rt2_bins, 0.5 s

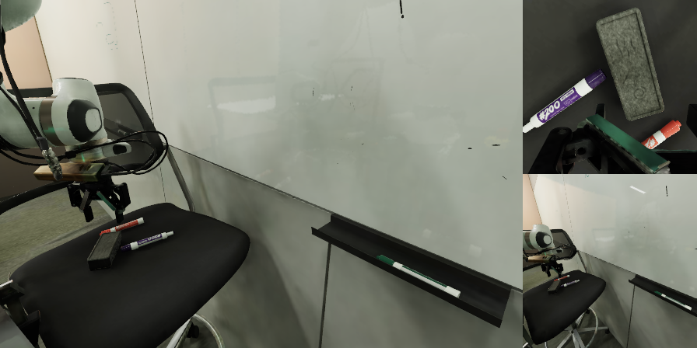R 440 323 -68, -2 -2 -100, -52 86 0, 80. Camera 168 -373 310, 75 54 -37, 58 -81 -1

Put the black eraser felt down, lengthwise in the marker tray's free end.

0 119 119 128 129 129 160 26
